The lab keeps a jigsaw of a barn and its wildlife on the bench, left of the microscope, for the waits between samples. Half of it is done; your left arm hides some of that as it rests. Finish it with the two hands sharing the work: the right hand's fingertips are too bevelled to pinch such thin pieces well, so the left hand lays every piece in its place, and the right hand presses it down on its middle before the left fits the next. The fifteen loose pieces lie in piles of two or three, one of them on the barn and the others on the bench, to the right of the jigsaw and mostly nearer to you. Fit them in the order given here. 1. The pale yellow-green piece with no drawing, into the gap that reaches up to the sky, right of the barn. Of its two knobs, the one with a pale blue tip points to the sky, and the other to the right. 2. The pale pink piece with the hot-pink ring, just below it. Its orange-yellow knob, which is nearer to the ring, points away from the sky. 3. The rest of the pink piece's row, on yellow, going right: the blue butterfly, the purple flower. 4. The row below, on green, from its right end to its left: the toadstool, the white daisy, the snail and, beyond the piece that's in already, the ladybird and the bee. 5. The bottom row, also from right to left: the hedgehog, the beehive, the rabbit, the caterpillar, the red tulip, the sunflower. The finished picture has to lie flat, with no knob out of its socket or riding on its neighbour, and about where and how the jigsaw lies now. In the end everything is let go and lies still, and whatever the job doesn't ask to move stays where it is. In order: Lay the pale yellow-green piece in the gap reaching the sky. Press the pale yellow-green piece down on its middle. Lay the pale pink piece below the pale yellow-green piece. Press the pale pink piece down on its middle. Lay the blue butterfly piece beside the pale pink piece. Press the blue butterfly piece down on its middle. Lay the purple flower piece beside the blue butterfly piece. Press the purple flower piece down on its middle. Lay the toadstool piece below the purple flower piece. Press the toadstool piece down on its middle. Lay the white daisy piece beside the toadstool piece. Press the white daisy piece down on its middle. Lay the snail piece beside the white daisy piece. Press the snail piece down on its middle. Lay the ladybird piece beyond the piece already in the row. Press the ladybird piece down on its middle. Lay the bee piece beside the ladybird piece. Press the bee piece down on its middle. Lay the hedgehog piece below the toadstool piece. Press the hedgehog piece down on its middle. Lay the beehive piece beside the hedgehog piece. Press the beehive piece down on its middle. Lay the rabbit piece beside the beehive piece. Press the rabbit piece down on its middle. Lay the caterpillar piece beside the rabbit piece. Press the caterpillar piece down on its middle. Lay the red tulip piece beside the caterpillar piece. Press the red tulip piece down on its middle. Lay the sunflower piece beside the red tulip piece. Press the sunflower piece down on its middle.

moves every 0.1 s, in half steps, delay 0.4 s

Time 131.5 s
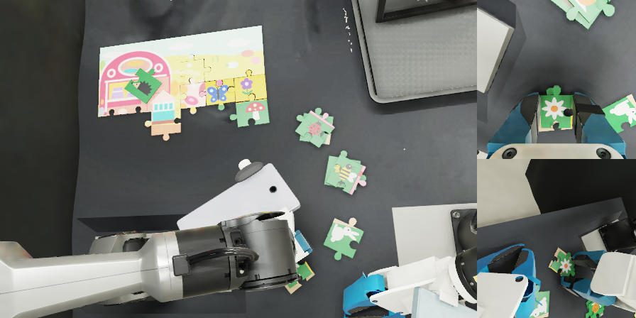C575 R509666230434567465425443534000 L487673248501600498585500553040

L517458545505482481500
L513468544503482487500
L511474540503484490500
L508480528504490493500
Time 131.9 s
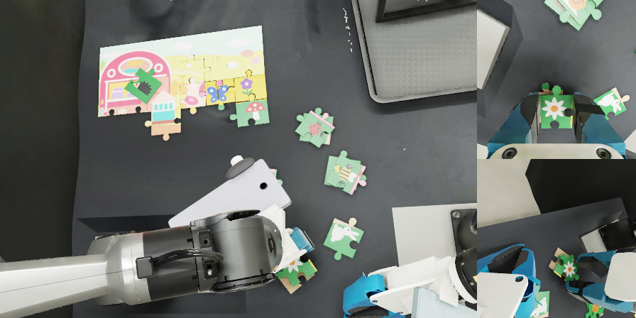C575 R509666230434567465425443534000 L489667250510599500583492555040

L507484516502494494500
L507486511
L506486508
L506486508
